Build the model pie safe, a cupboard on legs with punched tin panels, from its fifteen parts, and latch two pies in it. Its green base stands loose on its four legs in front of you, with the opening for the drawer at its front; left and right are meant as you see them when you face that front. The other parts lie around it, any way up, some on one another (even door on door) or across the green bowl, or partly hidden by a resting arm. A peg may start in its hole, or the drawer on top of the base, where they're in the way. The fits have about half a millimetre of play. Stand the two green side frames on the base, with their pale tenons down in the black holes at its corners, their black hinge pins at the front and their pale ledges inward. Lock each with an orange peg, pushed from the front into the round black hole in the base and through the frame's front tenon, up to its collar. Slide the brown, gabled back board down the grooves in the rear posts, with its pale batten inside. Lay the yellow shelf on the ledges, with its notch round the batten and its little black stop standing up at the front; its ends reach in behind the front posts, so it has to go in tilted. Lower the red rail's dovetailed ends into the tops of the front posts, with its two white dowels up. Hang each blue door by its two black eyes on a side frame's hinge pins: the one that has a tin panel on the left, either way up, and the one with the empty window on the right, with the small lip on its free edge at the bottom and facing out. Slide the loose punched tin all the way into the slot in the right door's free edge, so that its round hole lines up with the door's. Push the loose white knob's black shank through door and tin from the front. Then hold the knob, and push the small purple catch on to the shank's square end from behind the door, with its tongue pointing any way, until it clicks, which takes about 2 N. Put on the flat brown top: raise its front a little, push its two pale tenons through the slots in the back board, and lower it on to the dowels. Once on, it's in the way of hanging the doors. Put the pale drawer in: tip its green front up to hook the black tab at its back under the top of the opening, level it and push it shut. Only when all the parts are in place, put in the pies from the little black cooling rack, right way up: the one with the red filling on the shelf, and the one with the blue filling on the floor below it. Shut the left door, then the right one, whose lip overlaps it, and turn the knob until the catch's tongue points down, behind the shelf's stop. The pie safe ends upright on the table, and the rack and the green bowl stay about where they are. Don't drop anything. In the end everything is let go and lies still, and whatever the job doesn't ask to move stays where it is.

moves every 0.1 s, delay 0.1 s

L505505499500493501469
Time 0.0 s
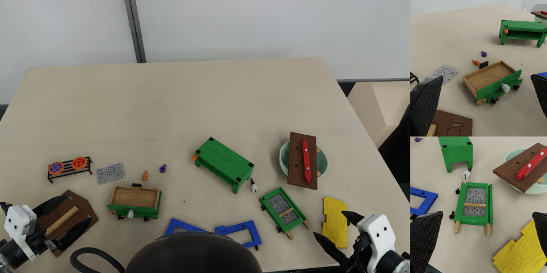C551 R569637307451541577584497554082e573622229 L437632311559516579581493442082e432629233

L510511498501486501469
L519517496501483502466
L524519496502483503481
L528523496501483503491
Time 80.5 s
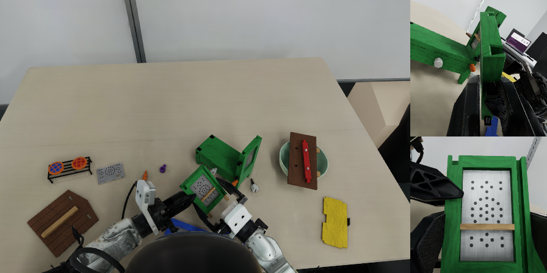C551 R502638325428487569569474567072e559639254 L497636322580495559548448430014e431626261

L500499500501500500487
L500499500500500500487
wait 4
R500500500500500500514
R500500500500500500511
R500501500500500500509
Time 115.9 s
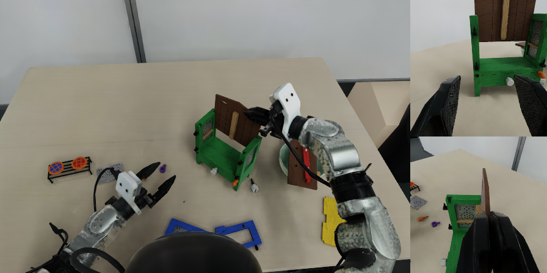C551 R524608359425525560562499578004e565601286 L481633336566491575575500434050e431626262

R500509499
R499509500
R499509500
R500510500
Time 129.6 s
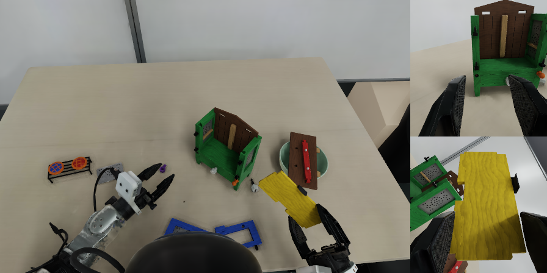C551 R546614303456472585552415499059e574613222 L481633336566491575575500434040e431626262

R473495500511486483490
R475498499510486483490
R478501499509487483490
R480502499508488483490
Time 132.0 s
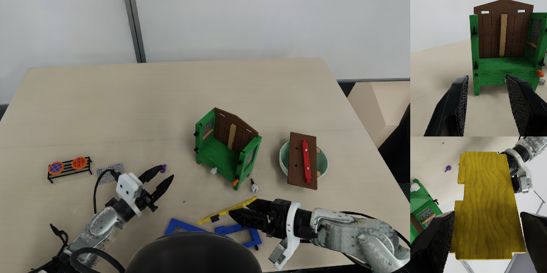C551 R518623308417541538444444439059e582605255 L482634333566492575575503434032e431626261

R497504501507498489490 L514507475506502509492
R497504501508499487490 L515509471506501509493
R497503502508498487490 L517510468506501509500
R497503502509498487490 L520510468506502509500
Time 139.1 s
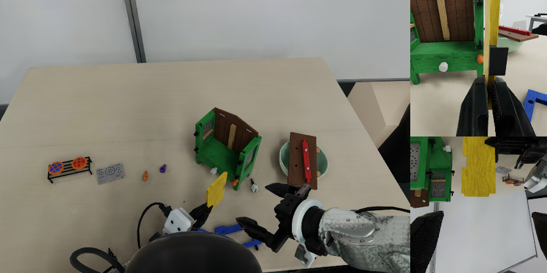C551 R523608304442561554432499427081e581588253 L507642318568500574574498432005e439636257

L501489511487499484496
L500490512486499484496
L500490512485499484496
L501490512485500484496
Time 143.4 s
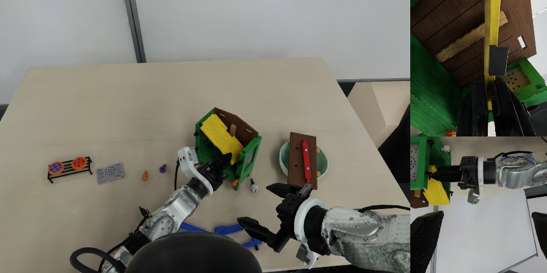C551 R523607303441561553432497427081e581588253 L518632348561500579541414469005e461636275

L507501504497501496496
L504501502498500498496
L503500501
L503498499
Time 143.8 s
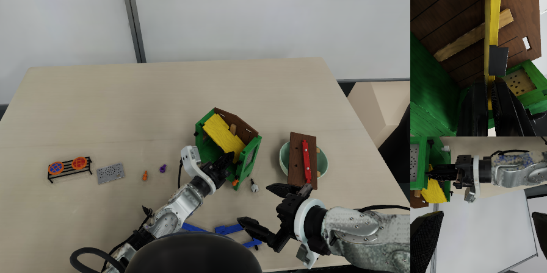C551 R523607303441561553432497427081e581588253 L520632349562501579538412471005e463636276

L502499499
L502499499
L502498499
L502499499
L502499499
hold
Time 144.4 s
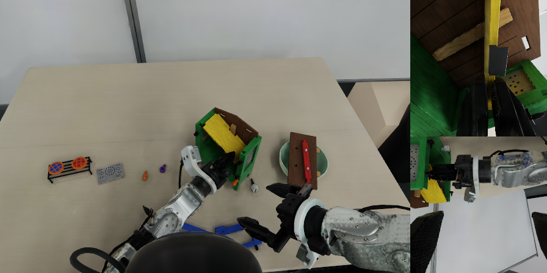C551 R523607303441561553432497427081e581588253 L520632349562501579538412471005e463636276

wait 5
L501501499497500497496
L502502498495500493496
L501503499493500491496
L499505499491500490496
L499506500491501490496
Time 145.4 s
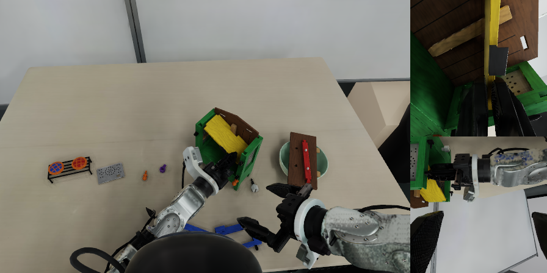C551 R523607303441561553432497427081e581588253 L521632348562500579532409474005e464636276

L499507500491501490496
L499507500491501490496
L499507500490500490496
L499508499490500490496
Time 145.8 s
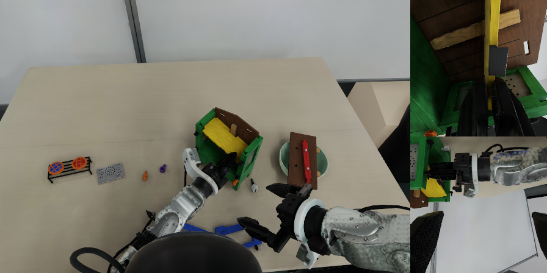C551 R523607303441561553432497427081e581588253 L521633349562499578521404482005e466637275

L499509499490500490496e509505492
L500509499490501490496e511505492
L499508499491501491496
L500509499492501492496
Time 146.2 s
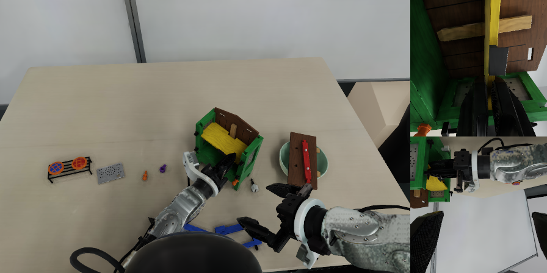C551 R523607303441561553432497427081e581588253 L521634349562499579508401493005e468638273

L500510498491501492496
L501509498493501494496
L500506498496501497496e505502496
L501506498497501498496e505502496
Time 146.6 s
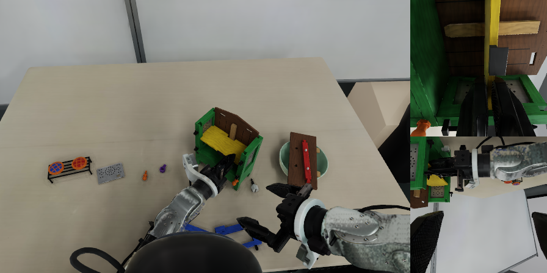C551 R523607303441561553432497427081e581588253 L521635349562499579500400499005e470638272

L500506498
L501506498
L501505498
L501504498
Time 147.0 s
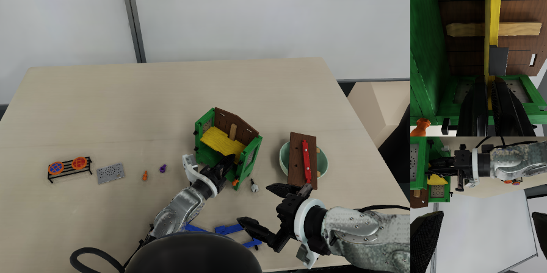C551 R523607303441561553432497427081e581588253 L521635349562500578499400500005e471639272

L501503498
L501502499
hold
hold
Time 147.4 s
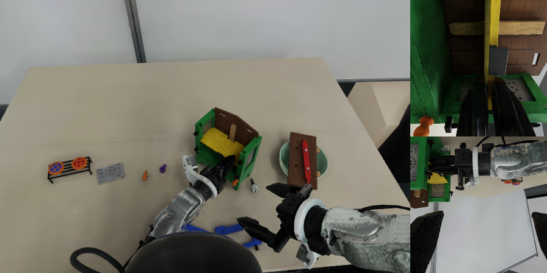C551 R523607303441561553432497427081e581588253 L521636349562500578499400501005e471639272

hold
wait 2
L500501500500500501523
L500501500500500501523
L500499500501500500517
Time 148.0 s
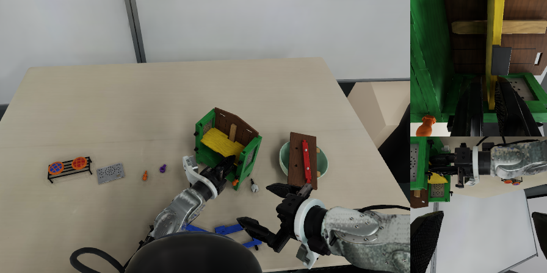C551 R523607303441561553432497427081e581588253 L521637348562501578500400501017e471639272

L500497500
L500497500
L500498500
L500498500
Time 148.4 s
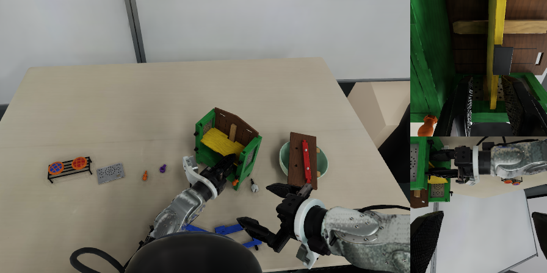C551 R523607303441561553432497427081e581589253 L521637348562501578500400501027e471639271

R499499500499499508494 L493496493
R499499500497499516494 L487495486
R500499500497500521494 L485494483502500501500
R501499501498500520500 L485494484504500503500
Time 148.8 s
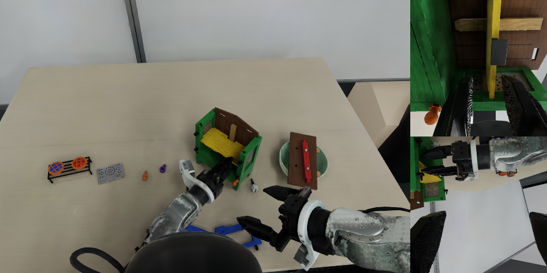C551 R523607303433555550434486427076e582595253 L518637345562501578500400500027e469641268

R501498501498500520495 L487495487508501506508
R502499501498500520500 L488496490511501509508e492504490
R502499501497501520495 L486497492514501512509e490503492
R501499501498501520500 L482497493516500514505
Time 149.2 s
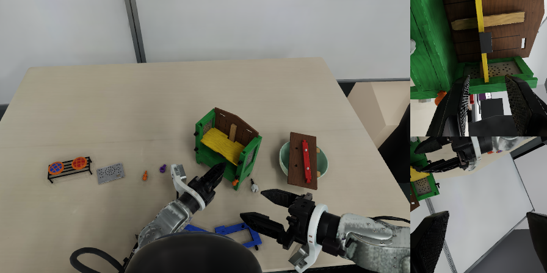C551 R523607303420537548440465428070e582609252 L514635340563498577508401491034e465643264

R500499500498501520495 L480498494517500516507
R500499500498501520500 L480498495517500516505
R500499500498501520494 L482499495517501516507
R501498501497501520500 L481499496517501516505
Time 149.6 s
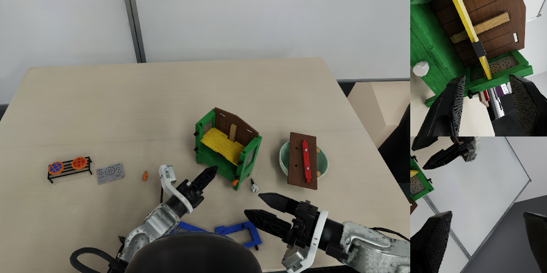C551 R523607303414517549450447431064e578620249 L507635338564495576527408471042e459643262

R500499501497501520495 L481499497517500516507
R500499500497501521500 L480498498517500515505
R500500500497502521495 L479498499517500515500
R500500500496502521500 L478499499517500516500
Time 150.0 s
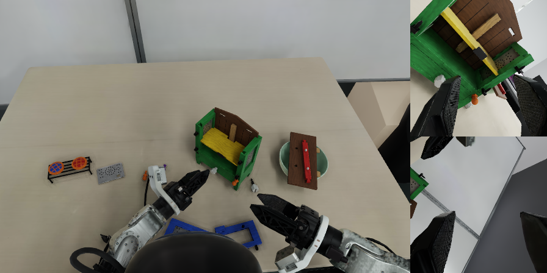C551 R524606304414496551464432436058e572628246 L501634336567493574543423453049e452642261

R499499500496502520495 L479499500517499516500
R499499499496502521500 L479499500517499515500
R499499499496502521495 L478498501518499515500
R499499500496502521500 L477499501517499516500
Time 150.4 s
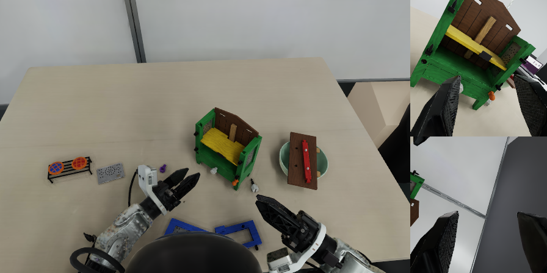C551 R525607305420478556481421442052e565635241 L495634335570491571555443439049e446640260

R499499500496502520495 L477500502517499516500
R499499499495503521500 L477500502517499516500
R500498499495503521495 L478500502518499516500
R499497499495503521500 L478499502518498516500
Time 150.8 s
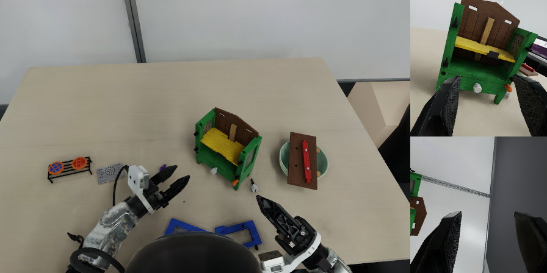C551 R527608306432464563498414449047e557639237 L489634335573490568563469429049e442637260

R498496498496502521495 L478500503517498516500
R498496498495502521500 L477499503517498516500
R498496498495502521495 L482499504511498511500
R499495499495503521500 L487497504507498505500
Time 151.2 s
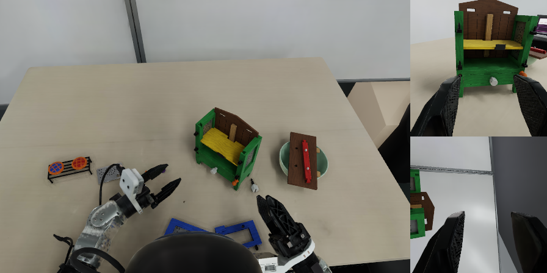C551 R529609308446455571517411457041e549641233 L484634335575491566565494424049e440636259

R499495499495503521500 L491497504503498502500
R499495499495503521500 L492496504502497501500
R500496500494503521500 L493496504
R498494499497501514500e484499495 L493496504e500500500
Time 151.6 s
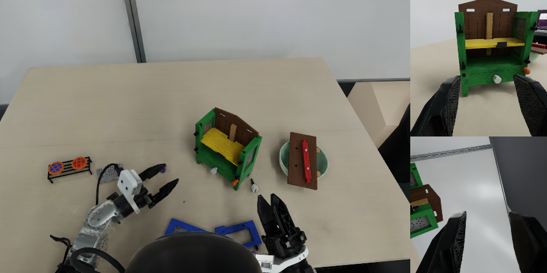C551 R531611309464452580535414464039e541642230 L483634335575491565565499424049e440636259

R496492497501499507500e497499496 L494498503e500500500
R497492498499500510500 L496499502
R498492498500500509500e495498495 Le500500500
R497491497501500507500e500498496 Le500500500
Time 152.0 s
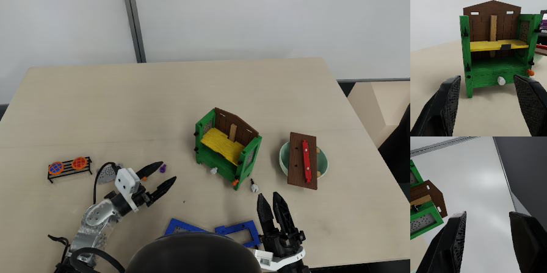C551 R532611310472452583543416467039e538642228 L482633335574491566567500425049e439636259

R498494499499501509500
R499493499500501509500e496498496 Le500500500
R498492498501500507500e500499497 Le500500500
R499493499499500510500
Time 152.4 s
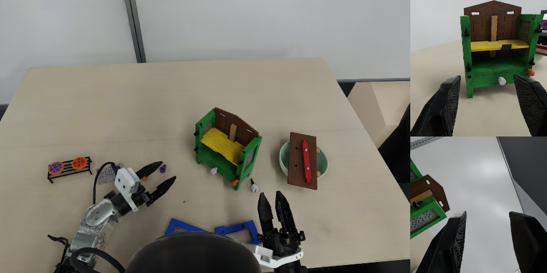C551 R533612311478454586548418468039e537641227 L482633336574491567567500426049e439636259

R499493498499501510500e496498496 Le500500500
R498492498501500507500e500498497 Le500500500
R500494500499501510500
R501493500500501510500e497499499 Le500500500
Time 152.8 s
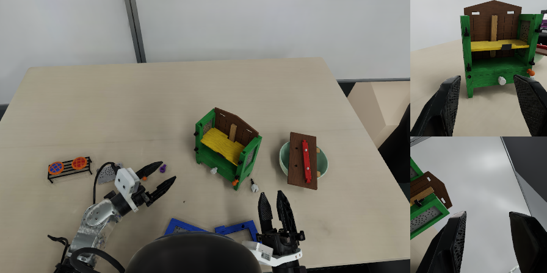C551 R534613312483456588553421471039e537641226 L482633336574491567567500426049e439636259

R504495502497502514500
R501494501499501509500e498499499 Le500500500
R499493499500500507500e501499498 Le500500500
R502496502499501510500
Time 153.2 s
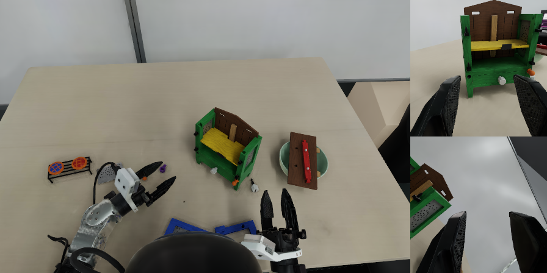C551 R536614313491459591560425472039e536641226 L482633336574491567567500426049e439636259

R502495501500501510500e498500501 Le500500500
R507499505498503514500
R503497502499502510500e498501502 Le500500500
R501495501501501508500e502500501 Le500500500
